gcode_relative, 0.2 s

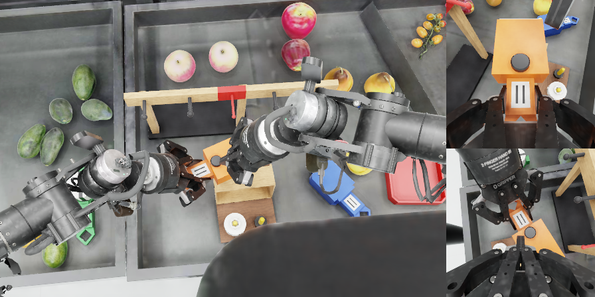R 343 37 282, 3 45 -89, 99 -10 -1, 0. L 348 91 190, 24 -54 -81, -91 -41 1, 39. Camera 101 48 1053, 33 0 -94, -1 -100 0

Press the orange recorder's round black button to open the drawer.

T1 G91 G1 X2.3 Y-0.3 Z1.4 A-0.1 B-0.4 C0.1 S0.0
T2 G91 G1 X-1.7 Y-7.1 Z5.4 A0.3 B-0.4 C-4.8 S0.0
